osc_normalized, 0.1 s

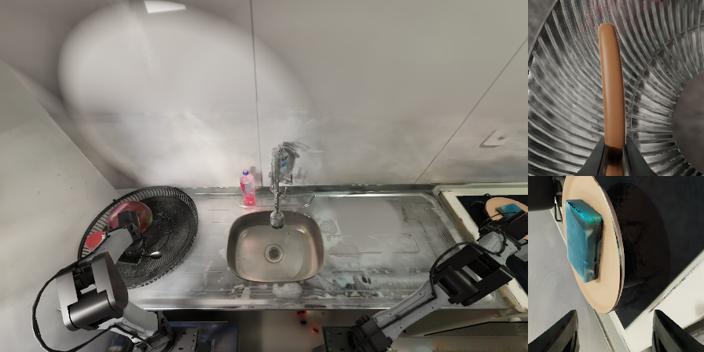R 317 -893 261, 41 -75 -53, -25 46 -85, 48. L 265 506 180, 2 43 -90, 100 -1 2, 11. Camera -59 -40 1013, 66 3 -75, 0 -100 -3

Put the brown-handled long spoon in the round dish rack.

[0.000, -0.001, -0.002, 0.000, 0.000, 0.000, 0.01, -0.001, 0.000, -0.022, 0.000, 0.000, 0.000, 1.00]
